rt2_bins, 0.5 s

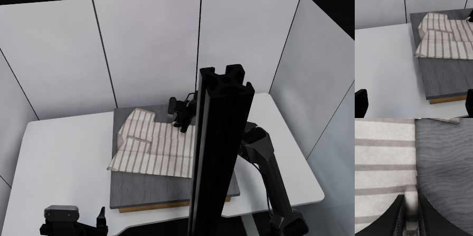R 517 -57 119, 26 42 -87, 95 -27 16, 12. L 111 269 285, 87 -16 -46, -19 -98 -2, 99. Camera -258 74 1049, 65 -11 -75, -17 -99 0

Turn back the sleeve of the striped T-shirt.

0 91 140 192 115 91 131 255 128 128 128 128 128 128 0
